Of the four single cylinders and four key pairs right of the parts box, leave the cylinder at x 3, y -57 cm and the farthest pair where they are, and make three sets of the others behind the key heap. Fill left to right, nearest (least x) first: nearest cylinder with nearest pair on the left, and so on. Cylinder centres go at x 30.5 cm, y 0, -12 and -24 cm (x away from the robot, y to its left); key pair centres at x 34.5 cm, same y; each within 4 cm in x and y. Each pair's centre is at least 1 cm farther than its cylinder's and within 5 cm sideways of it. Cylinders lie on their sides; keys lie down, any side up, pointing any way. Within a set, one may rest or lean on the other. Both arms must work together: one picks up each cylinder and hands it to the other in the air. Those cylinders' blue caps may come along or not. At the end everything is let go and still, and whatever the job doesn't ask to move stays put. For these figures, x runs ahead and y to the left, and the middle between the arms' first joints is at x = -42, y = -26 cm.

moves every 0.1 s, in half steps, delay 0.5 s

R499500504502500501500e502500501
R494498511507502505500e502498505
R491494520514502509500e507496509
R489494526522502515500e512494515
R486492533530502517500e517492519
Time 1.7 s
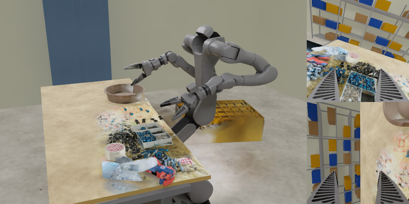C520 R455636750413537468535593513118e607643775 L518655633413536465454471584119e675610678

R490492528534500519500e517490523
R491490524541496521500e520488526
R497494514546492521500e521486531
R502498501549488522500e524484532
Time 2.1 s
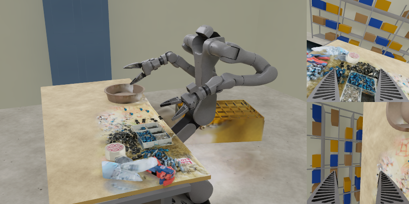C520 R454634754410534472530594519118e608643776 L518655633413536465454471584119e675610678

R509508486552482521500e526480535
R518524473553476517500e525478537
R526540463555472513500e523478536
R535560457556468510500e523476536
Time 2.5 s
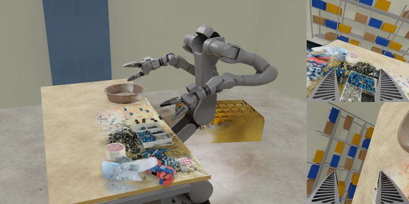C520 R451630760406526479515589543118e611641781 L518655633413536465454471584119e675610678

R545578457556466505500e523474536
R555596460554464498500e523472536
R565608468551464493500e519474535
R571616479548466490500e519472535
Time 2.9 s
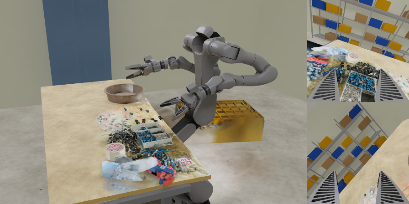C520 R453631756405519475494568573118e616637787 L518655633413536465454471584119e675610678

R576620491545466487500e518472532
R577616505540468485500e515474529
R577608517536474483500e516474527
R572598524531478484500e513474524
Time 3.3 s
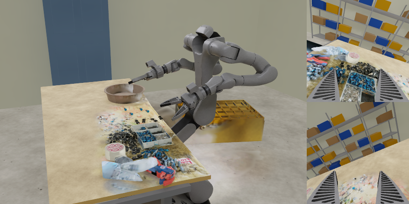C520 R464649747414530460468530590118e620632795 L518655633413536465454471584119e675610678

R565584526527480484500e510480521
R554568528522486487500e507484517
R541550523516490491500e506486513
R526530516509494493500e504492508
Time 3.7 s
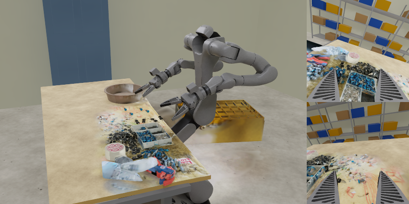C520 R477669746425548454452509587118e623627800 L518655633413536465454471584119e675610678

R512514509504498495500e501498503
R504506506
hold
hold
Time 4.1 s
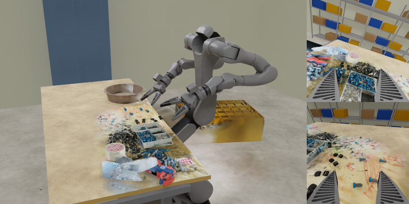C520 R488684751436562455442500581118e625624804 L518655633413536465454471584119e675610678

hold
L496502511497506497460
L490504522495512492460
L482506538490522486460
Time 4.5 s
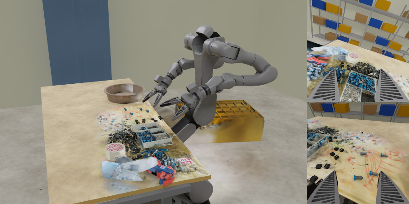C520 R491687752439565455440499580118e625623805 L518655633413536465454471584119e675610678

L477508551487530483461
L475508557486532480472
L473508556484532479495e460534405
L474504554483532481500e445542399
L474504554483532481500
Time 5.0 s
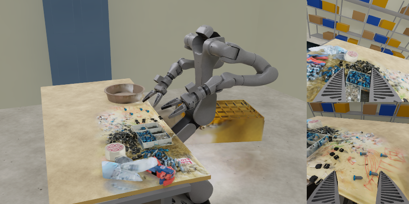C520 R491687752439565455440499580118e625623805 L517656636413539469458475587070e674611674

L476504553483532481500
L475498546480532484500e391544390
L474498542480532484500e381504365
L479506539479530482500
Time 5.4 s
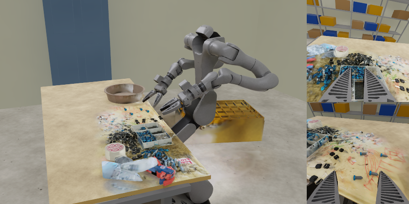C520 R491687752439565455440499580118e625623805 L513659647415549484475488596035e668617658

L480506537479530482500
L478502532478530484500e370358361
L479502535479530486500e368316382
L486506539478530484500e352320414
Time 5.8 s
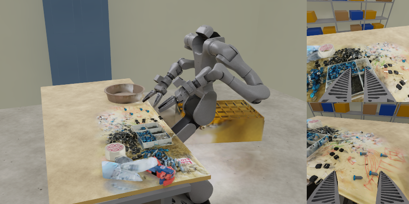C520 R491687752439565455440499580118e625623805 L510661661420561499497498600035e650625639

L487502536478530484500
L476490536478530485500e335402463
L477490547479538486500e310386472
L478484530479526488500e324360481
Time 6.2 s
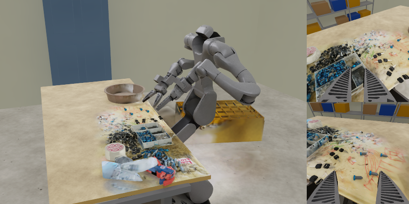C520 R491687752439565455440499580118e625623805 L508665674433573511524508597035e622608612

L484488539474532484500e284316504
L490492550469538480500e257294535
L501502556462546476500e244288567
L508514550455552473500e242284600
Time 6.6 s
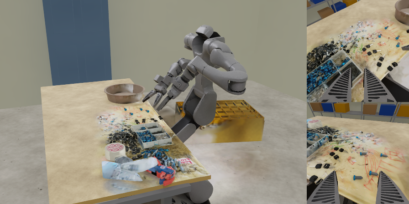C520 R491687752439565455440499580118e625623805 L510669683442580516539509592035e602592603

L511526540447556470500e254286632
L509536527446556472500e283304657
L498536523451552478500e329340668
L487530529463546484500e380400654
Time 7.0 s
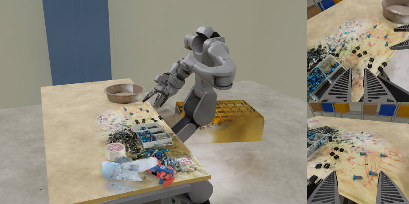C520 R491687752439565455440499580118e625623805 L509669695450583524551506586035e581583603

L495532543478538485500
L507542539485530484500
L508540531488526485500
L510534525490520486500e468506569
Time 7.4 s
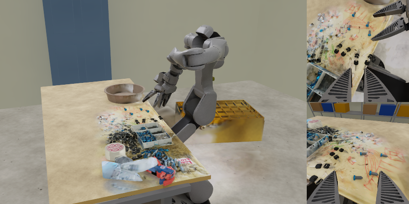C520 R491687752439565455440499580118e625623805 L514675707473594519574508567035e548563617

L508520513495510492500e484490545
L502514507495510496500
L499516508496510494500
L504520508494510494500
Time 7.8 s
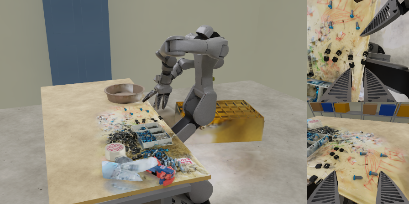C520 R491687752439565455440499580118e625623805 L513682714487599509589508545035e531553641

L505516508496508494500e493492536
L506512506498506495500e497484533
L495508507499504497500
L495508507499504497500
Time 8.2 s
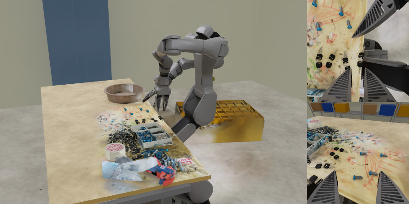C520 R491687752439565455440499580118e625623805 L514686717494600506593504536035e526554651

L501510504497506497500e498488529
L504510506497506497500e500482536
L495504507
L495500502
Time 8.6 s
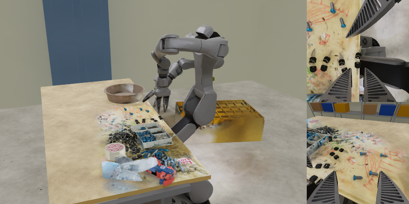C520 R491687752439565455440499580118e625623805 L515689718498600503595501531035e525554658

hold
hold
hold
hold
